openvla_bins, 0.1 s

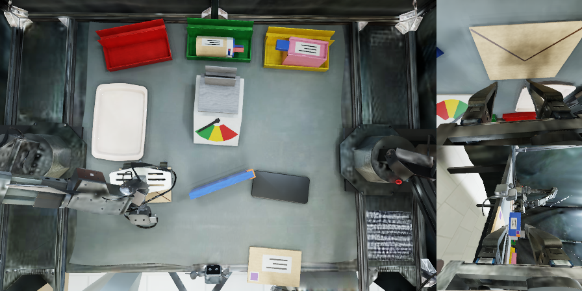R 152 392 624, -85 -51 12, -7 -11 -99, 35. L -190 54 685, -2 -21 98, -100 2 -2, 66. Camera 705, 2 -7 -100

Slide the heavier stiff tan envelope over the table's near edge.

128 130 129 129 125 128 131 128 128 128 128 128 128 255
